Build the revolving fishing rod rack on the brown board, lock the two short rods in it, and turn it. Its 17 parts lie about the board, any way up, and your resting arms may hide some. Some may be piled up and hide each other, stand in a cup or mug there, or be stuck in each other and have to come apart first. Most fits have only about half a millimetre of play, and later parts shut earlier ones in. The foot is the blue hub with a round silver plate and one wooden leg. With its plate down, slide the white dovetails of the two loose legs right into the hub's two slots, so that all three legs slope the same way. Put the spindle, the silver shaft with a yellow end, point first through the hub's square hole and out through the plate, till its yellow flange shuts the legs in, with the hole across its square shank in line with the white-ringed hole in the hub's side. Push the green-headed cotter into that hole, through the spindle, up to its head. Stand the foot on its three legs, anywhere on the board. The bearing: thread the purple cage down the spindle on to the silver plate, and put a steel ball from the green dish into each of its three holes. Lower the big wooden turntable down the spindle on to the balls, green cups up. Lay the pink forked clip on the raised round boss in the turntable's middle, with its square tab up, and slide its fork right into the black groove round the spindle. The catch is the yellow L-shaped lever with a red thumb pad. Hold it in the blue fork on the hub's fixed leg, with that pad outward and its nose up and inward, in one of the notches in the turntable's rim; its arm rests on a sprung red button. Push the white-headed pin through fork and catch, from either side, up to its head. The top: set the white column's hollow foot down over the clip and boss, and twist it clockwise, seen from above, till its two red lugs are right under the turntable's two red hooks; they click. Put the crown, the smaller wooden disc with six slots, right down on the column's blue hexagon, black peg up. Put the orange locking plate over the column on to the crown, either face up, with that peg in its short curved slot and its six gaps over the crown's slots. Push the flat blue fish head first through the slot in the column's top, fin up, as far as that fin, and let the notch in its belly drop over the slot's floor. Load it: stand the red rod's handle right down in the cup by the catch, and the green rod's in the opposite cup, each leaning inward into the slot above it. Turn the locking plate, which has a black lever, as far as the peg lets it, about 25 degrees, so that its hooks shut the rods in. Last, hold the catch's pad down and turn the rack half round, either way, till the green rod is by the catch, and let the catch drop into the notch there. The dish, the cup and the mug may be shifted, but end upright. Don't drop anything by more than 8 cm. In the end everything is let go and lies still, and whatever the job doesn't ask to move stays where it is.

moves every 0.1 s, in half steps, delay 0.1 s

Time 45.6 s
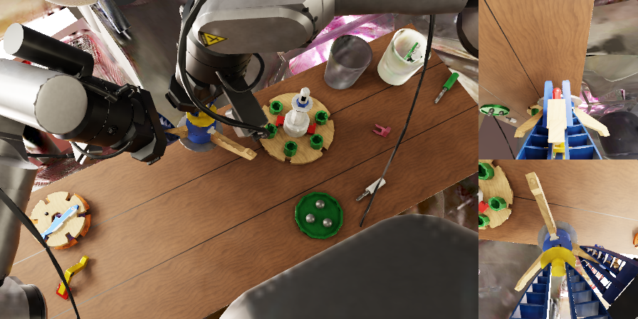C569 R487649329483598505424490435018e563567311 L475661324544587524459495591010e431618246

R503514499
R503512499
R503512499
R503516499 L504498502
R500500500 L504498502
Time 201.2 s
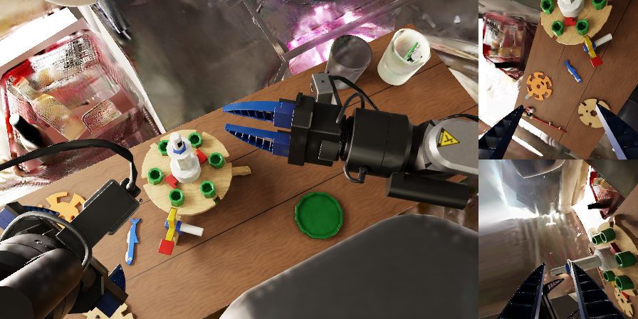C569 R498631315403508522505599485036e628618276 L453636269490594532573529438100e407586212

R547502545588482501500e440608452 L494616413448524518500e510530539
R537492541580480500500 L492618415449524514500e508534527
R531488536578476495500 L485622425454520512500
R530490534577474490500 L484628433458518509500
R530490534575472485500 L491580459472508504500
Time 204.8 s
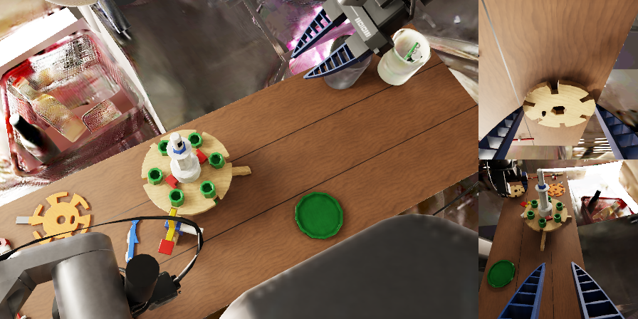C569 R526631337431565468458499591036e608593306 L448677243477596485553499415096e410591225

L498488506e501480498
Le502488501
hold
hold
hold
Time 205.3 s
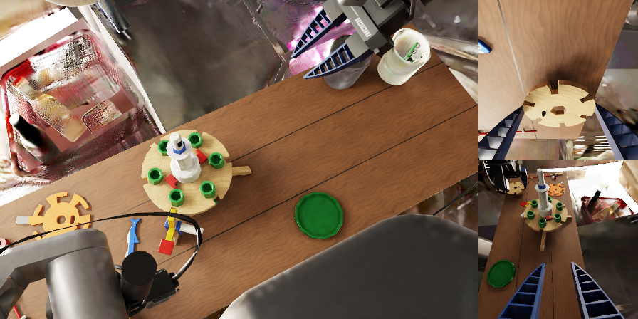C569 R526631337431565468458499591036e608593306 L448675244477596486553500415096e411587224

L512456529507472499490
L525412560514442497490
L530394586523428496490
L532398580521426496490
L533406574517424496490
L533412572515424495490
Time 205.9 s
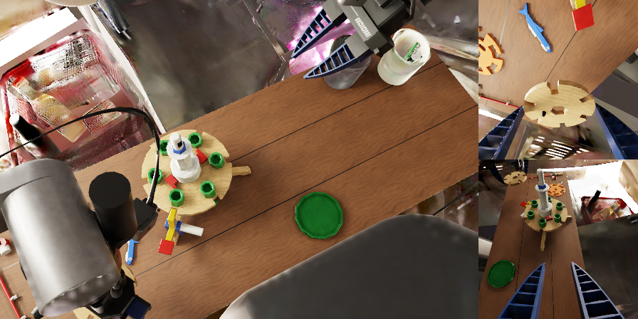C569 R526631337431565468458499591036e608593306 L454654258488598487590506457096e414578227

L535418568511424494490
L535422568510424491490
L537430569507424492490e532458522
L537436567506424491490e534460522
L536444564506424491490
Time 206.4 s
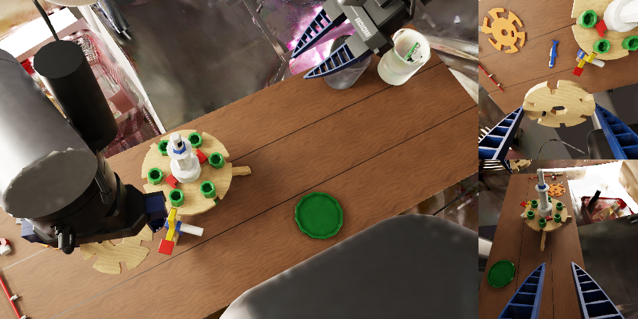C569 R526631337431565468458499591036e608593306 L463634275502600492596501528096e421569232

L535448564504424491490
L534456559499430491490
L533464557497436490490
L531472551497440490490
L530476549497444490490
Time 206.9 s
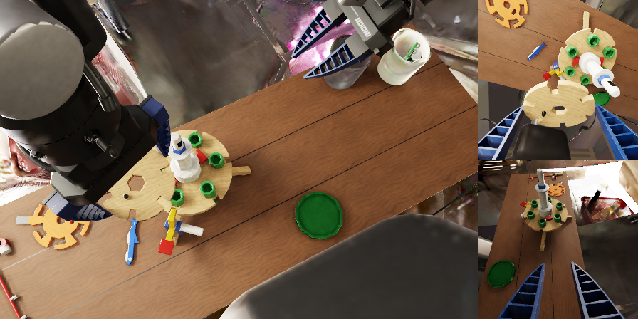C569 R526631337431565468458499591036e608593306 L471623289514599497559495581096e428564238

L531484547496444490490
L531488547493444491490e523512529
L527496545493446491490e520518530
L530502543494448489490
L525518538493452491490
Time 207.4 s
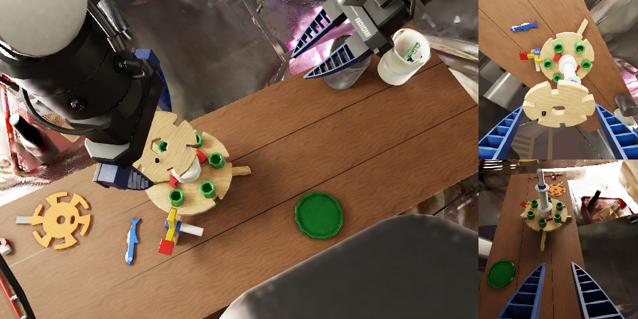C569 R526631337431565468458499591036e608593306 L478620301523597501510496599096e433565244

L523530533491456490490
L514522519494476493490
L504508506498494499490
hold
hold
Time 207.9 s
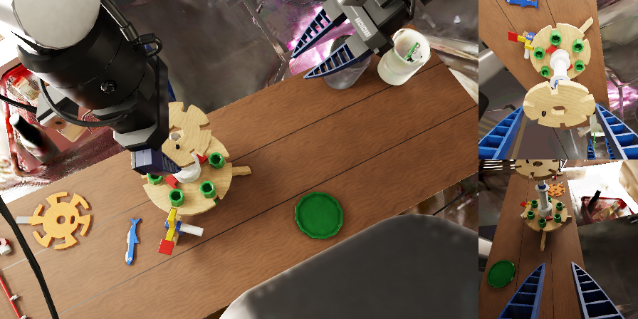C569 R526631337431565468458499591036e608593306 L482623306528596503486501599096e435567247

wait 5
L497500501
L493500501
L495506502
L496512500
L498520499
L499526497
L498530499
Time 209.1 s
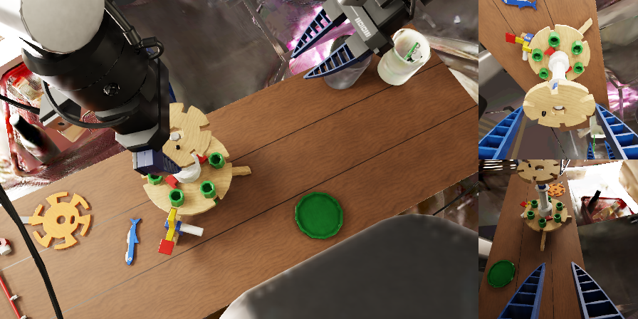C569 R526631337431565468458499591036e608593306 L482626307527596503487501599096e435568247

L498532499e485526500
L499528497e485524500
L502520494
L503510499
hold
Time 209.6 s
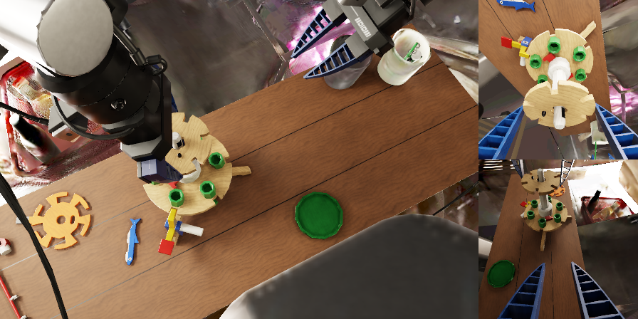C569 R526631337431565468458499591036e608593306 L481632306527596503486501599096e433572247

hold
hold
L501502498502500501490
L501504498
L499506497
L497506501
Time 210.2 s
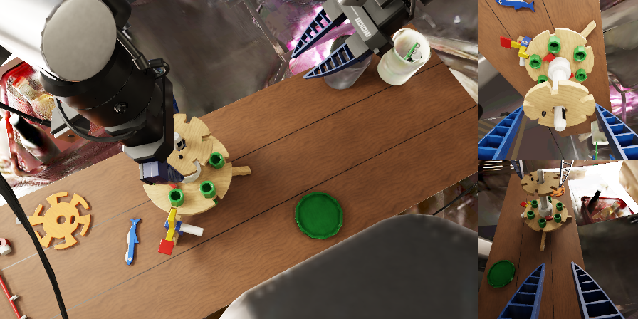C569 R526631337431565468458499591036e608593306 L482633306527596504487500599096e432572247

L498508499
L498508499
L498508499
L498508499
L500504500
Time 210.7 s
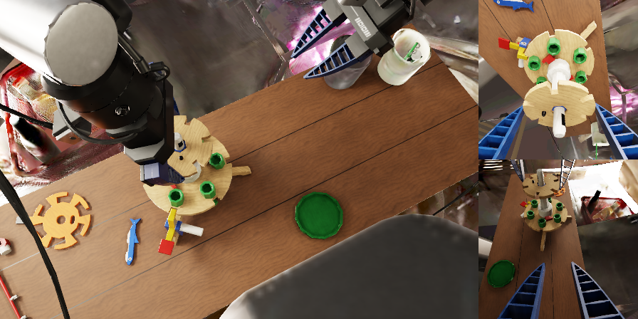C569 R526631337431565468458499591036e608593306 L481635306527596504486500599096e432573247

hold
hold
hold
L498502499500498500514
L498502499500498500506
L498502499500500500505
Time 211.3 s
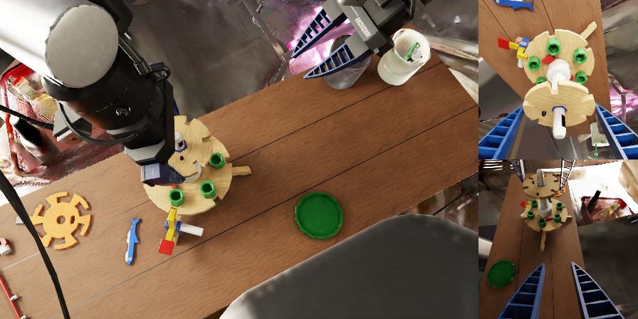C569 R526631337431565468458499591036e608593306 L481635306527596504486500599098e432573247

hold
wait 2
L496482498
L492464499
L465454495500502504460
L444456490501502509460
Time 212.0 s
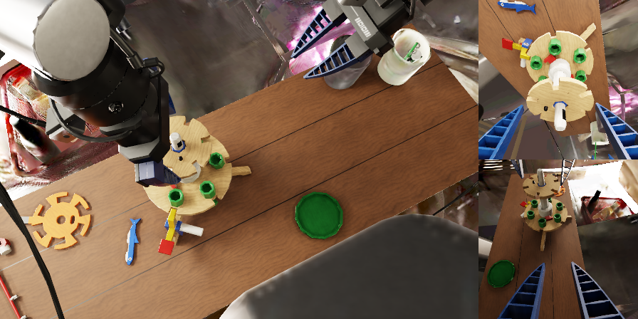C569 R526631337431565468458499591036e608593306 L479631306526596503487500599094e431571246

L411492481501502513460
L389526474501504518463
L379554468498504521475
L385562468497504518489
L387568469497504518500e458536466
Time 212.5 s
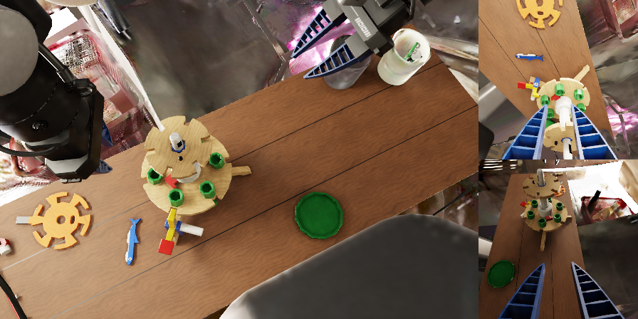C569 R526631337431565468458499591036e608593306 L455634301512599504490498600032e424571238

L389572470497504518500e460540466
L396576469498506516500
L397578471498504516500
L397584471496504516500
L401586473496504516500
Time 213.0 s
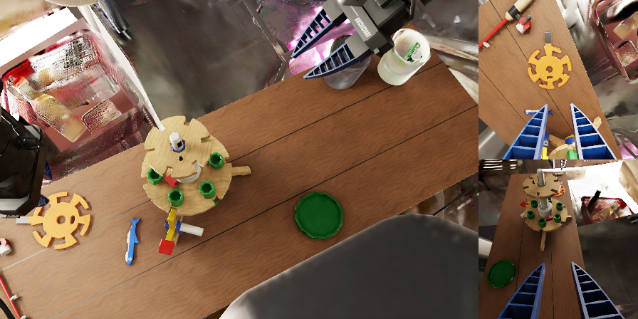C569 R526631337431565468458499591036e608593306 L427653294496600502496498600031e415579230

L409594474497502514500
L415602476497502514500e484556485
L450564484497500507500e490542492
L490522494
L506498507
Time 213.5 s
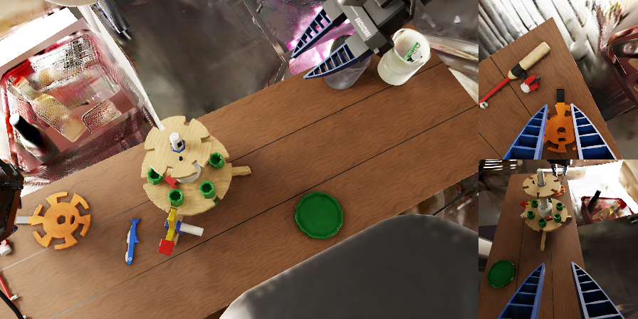C569 R526631337431565468458499591036e608593306 L407672289486599500498500600031e411589226

L503500503
L503500503
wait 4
L498516499
L494532498
L493536495
L493532495
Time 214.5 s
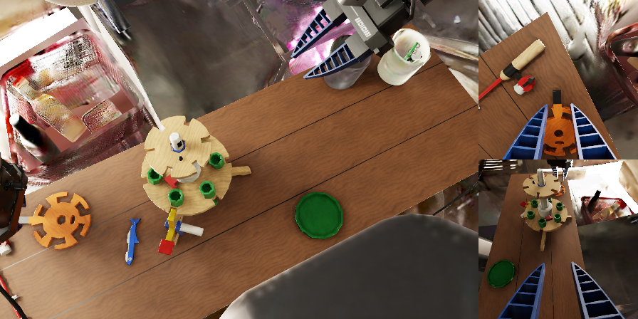C569 R526631337431565468458499591036e608593306 L408676289486599501498499600031e412590227

L494524498
L494522498
L496512498499500502469
L497506497499500502469
L499502497500500500483
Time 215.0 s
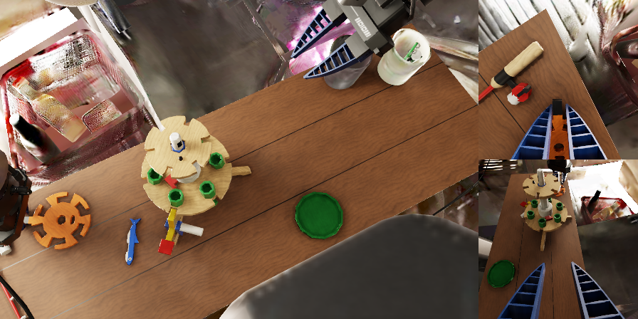C569 R526631337431565468458499591036e608593306 L407680289486599500498499600015e412593227

L499502497500502500489
L499502497500502500489
L499502497500500500489
L500480496
L500458496
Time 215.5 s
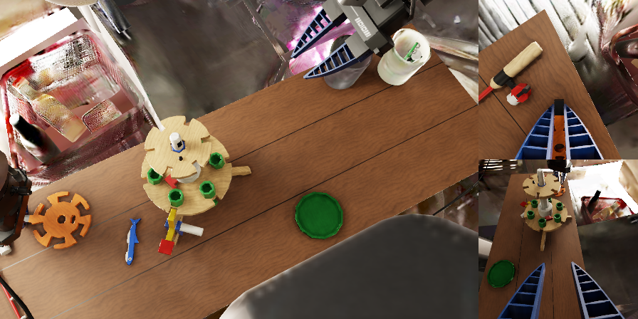C569 R526631337431565468458499591036e608593306 L407680289486599500498499600012e412592227

L499464502
L500484504
hold
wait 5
L518446509500516500490
L536396517503530499490
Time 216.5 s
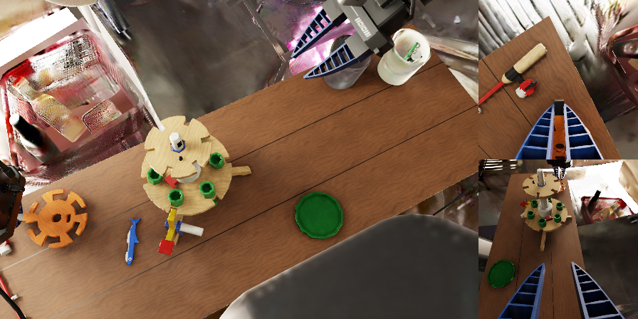C569 R526631337431565468458499591036e608593306 L407674289486599500500500600012e412589226

L552370532509538499490
L557376530506542500490
L569384537504544500490e518466520
L578390542504546500490e526470532
L591402548504546500490
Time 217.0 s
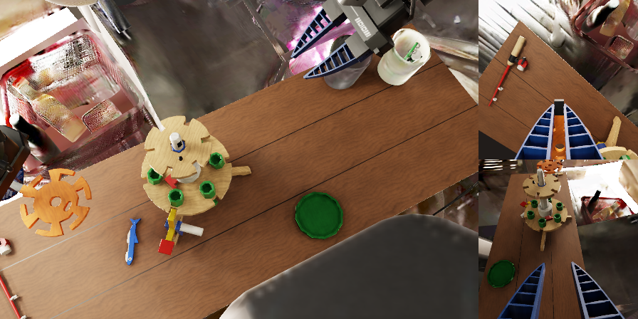C569 R526631337431565468458499591036e608593306 L421645295488599507536497593012e415578228

L596410550504546502490
L606424554502546501490
L611432556500546500490
L613448557499542502490
L613460557499540502490
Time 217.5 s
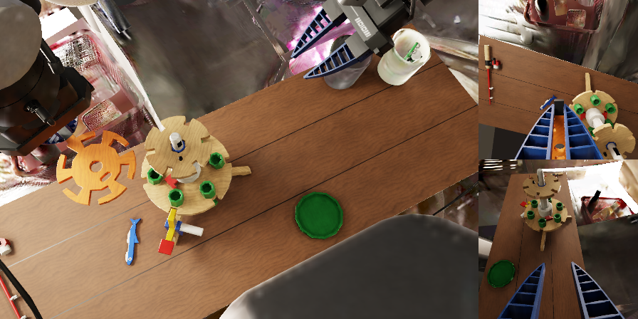C569 R526631337431565468458499591036e608593306 L447625308492599512571497571012e428571242

L606480554497536501490
L599492549497530501490e588486549
L581512539497524501490e574494536
L566522535499520502490
L533518520499510502490
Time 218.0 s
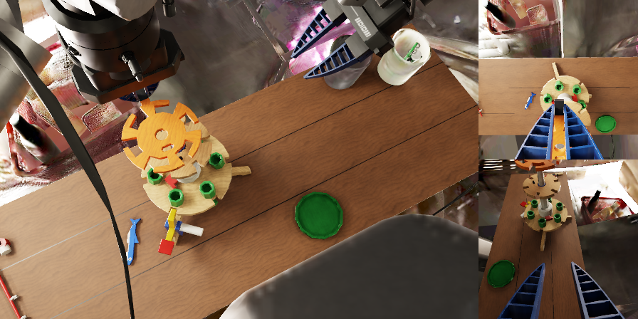C569 R526631337431565468458499591036e608593306 L471622319494599512588499547012e447568255

L512506507
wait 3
L497500501
L498500499
L498504499
L498506499
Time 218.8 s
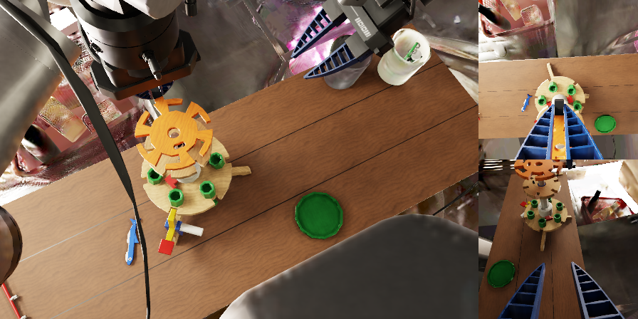C569 R526631337431565468458499591036e608593306 L474624321494599512589500545012e451569257

L498506499
L498506499
L500508500
L498506499e500492496
L498506499e500490496
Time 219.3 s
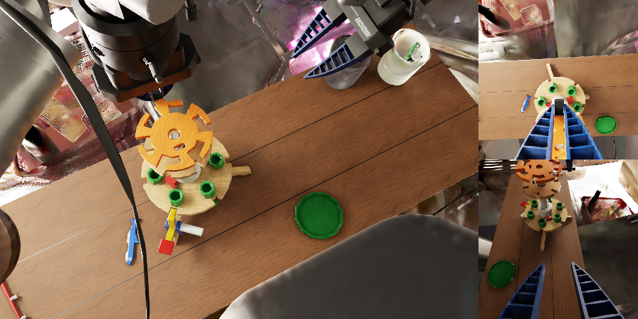C569 R526631337431565468458499591036e608593306 L474626321494599512589500545012e450569256

L498504499
L501506498
L501508498
L498508499
L498510499
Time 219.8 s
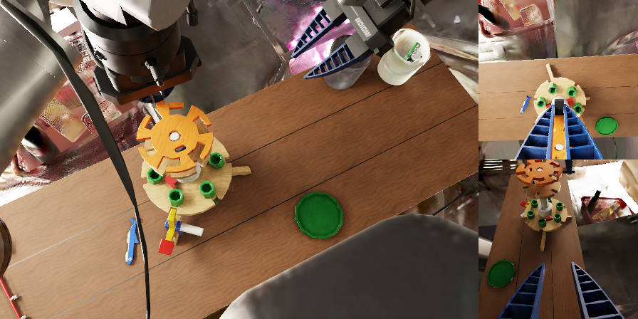C569 R526631337431565468458499591036e608593306 L474627321494599513589500545012e450568256

L500510500
L500508500
L500506500
L501508498
L501510498
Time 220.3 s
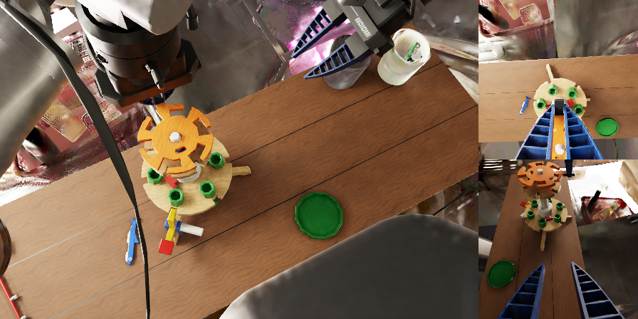C569 R526631337431565468458499591036e608593306 L474628321494599513589500545012e449569256

L498510499
L498508499
L498508499
L498508499
L498510499
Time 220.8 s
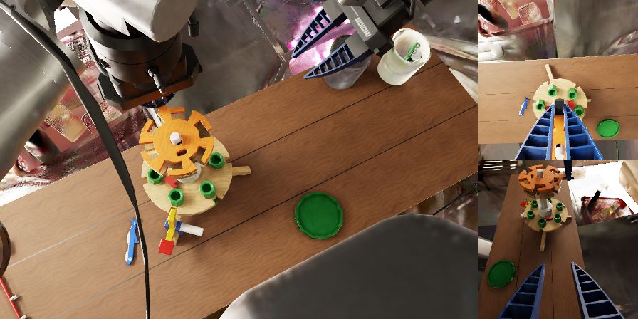C569 R526631337431565468458499591036e608593306 L474630321494599513589500545012e449570256

L500508500
L501506498
L501508498
L498506499
L498506499
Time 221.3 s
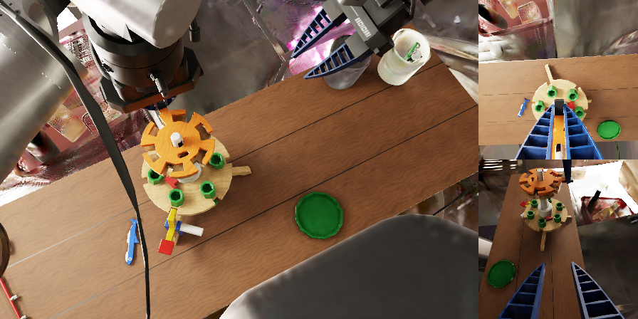C569 R526631337431565468458499591036e608593306 L474632321494599513589500545012e448571256

L498508499
L498510499
L498506499
hold
hold
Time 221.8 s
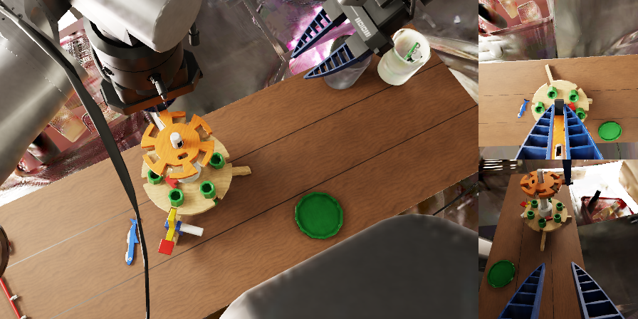C569 R526631337431565468458499591036e608593306 L473633321494599512589500545012e448571256

hold
hold
L500502500500498500514
L500500500500498500513
L500500500500500500511
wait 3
L502480496
L505458493
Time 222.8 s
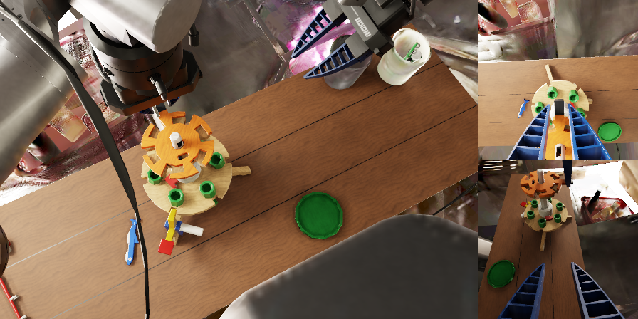C569 R526631337431565468458499591036e608593306 L473633321494599512589500545024e447571256

L461440484498506499507
L417436475496514498507
L390480451494518500500
L392524430490524498500
L416570410488526497500
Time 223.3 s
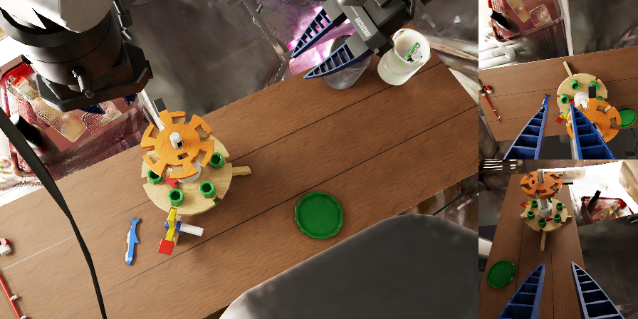C569 R526631337431565468458499591036e608593306 L457624313495599509594501534030e438568249

L442590405491524496500
L475606401491526496500
L491610401492522499500
L511614405492520499500
L522616410493518497500
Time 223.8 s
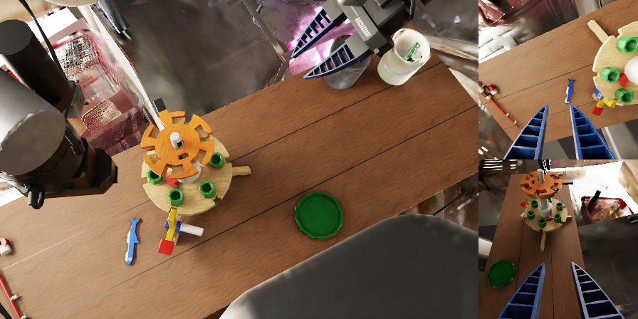C569 R526631337431565468458499591036e608593306 L448648290498600503599501512030e418577233

L536620417493516497500
L544622423493514497500
L530572454494510498500e492548499
L512524481e496528500
L503500503
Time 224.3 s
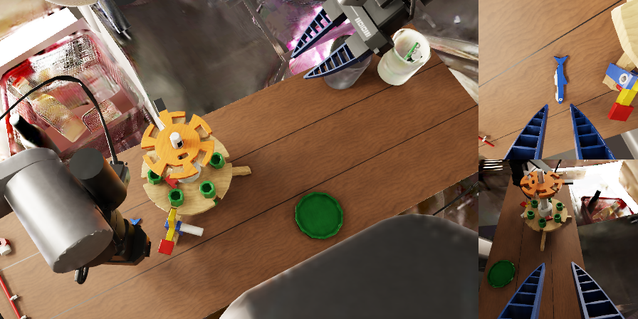C569 R526631337431565468458499591036e608593306 L455672273500600498600500501030e413587228

hold
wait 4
L498516499
L499532497
L500536496
L502530496
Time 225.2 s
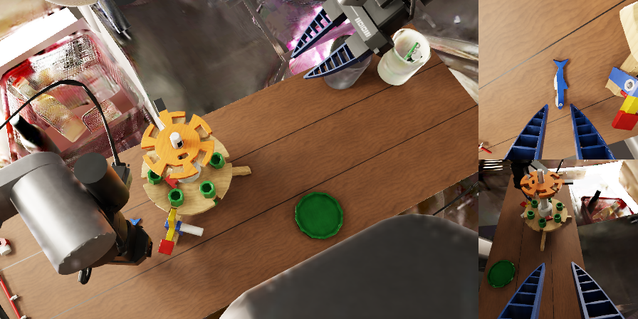C569 R526631337431565468458499591036e608593306 L455676274500600499600500501030e413590229

L501524498
L501520498
L500512500500498500470
L503504499500498500470
L502502501500500500483
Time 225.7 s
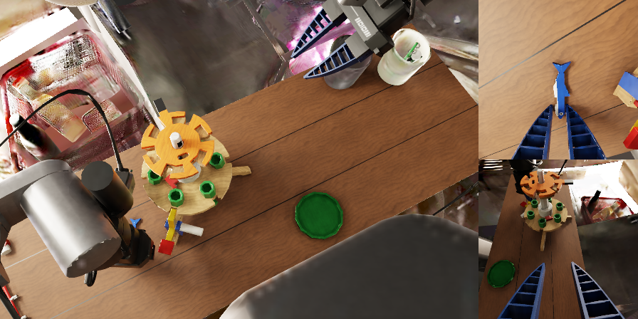C569 R526631337431565468458499591036e608593306 L455680273500600499600500502015e413592229

L502502501500500500489
L501502498500500500489
L501502498500500500489
L501478498
L501456498
L499466502
L498488504
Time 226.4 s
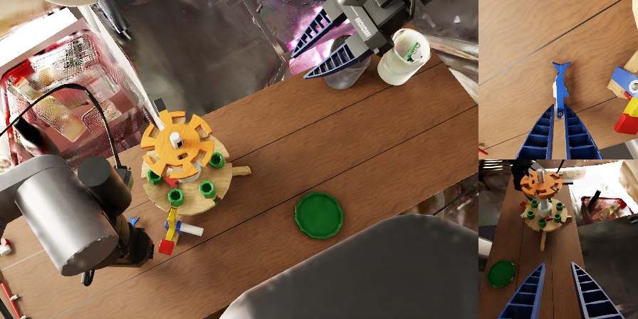C569 R526631337431565468458499591036e608593306 L455676273500600498600500502012e413590229

hold
hold
R463494470515476500482 L519452497496494477490
R426488438530454501482 L536406495491488453490
R402484411535444504489 L543396507495480444490
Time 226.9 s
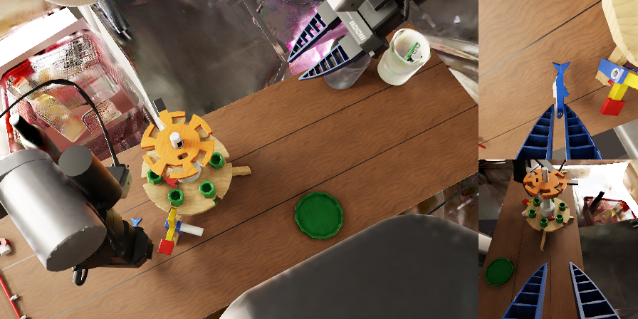C569 R522630334434567466449493586025e605593307 L458669272512599495599488503012e411589226

R406490408537446504500 L548412504496478442490
R411490401539444505500e452476522 L556418501495476438490
R414488398541442506500e446468521 L560416501497474434490e481528445
R427486399543444507500 L565414499501474434490e482534439
R433484399544444509500 L568414497503474434490
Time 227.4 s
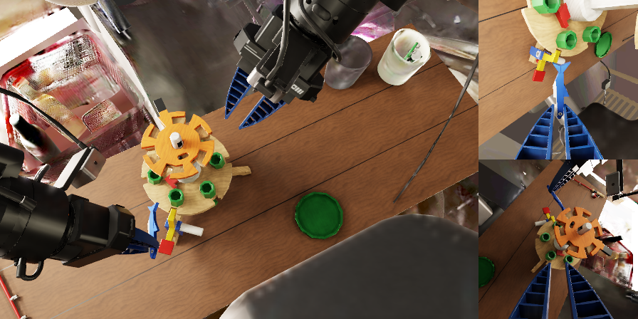C569 R499628311449578463417467545019e593590313 L474646272564577499575438522012e407589213

R446482400544444509500 L569414496504476443490
R450482400544444509500e443456507 L567416495503478450490
R465494417536454508500e458454502 L539450494502488473490
R480506433529462508500 L508488497500496494490
R491508464516480504500
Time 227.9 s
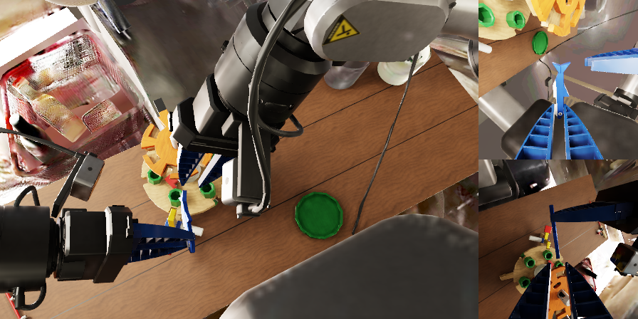C569 R487625289457586471412453492019e580583315 L488628271588546513541414530012e405592201

R497502486506492502500
hold
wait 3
R494516493501502498500
R490532487
R488538482
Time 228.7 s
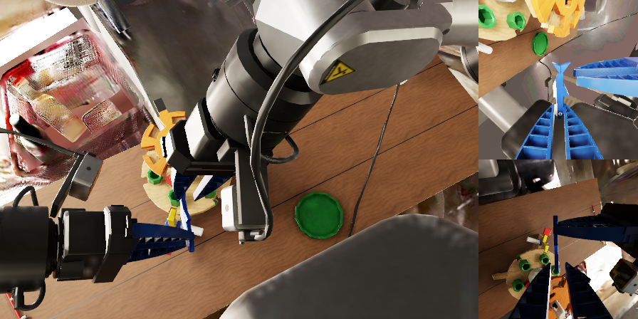C569 R486627285458587474413453485019e578582316 L488628271588546513541414530012e405592201

R488536487e496498500
R493522491496500498481e500490500
R501508498498500499481
R500500500500500500492
hold
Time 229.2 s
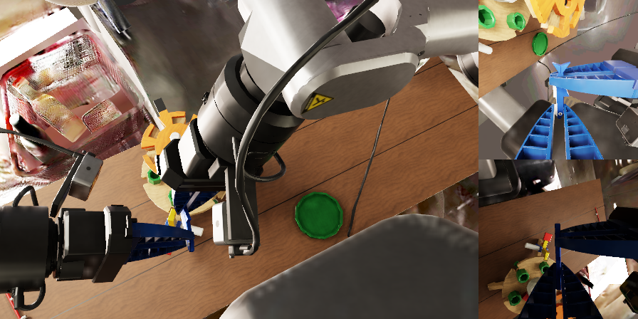C569 R484633283458587473413453485005e576582316 L488628271588546514541414530012e405592201

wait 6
L501502498500500500514
L501502498500500500513
L500500500500500500511
hold
hold
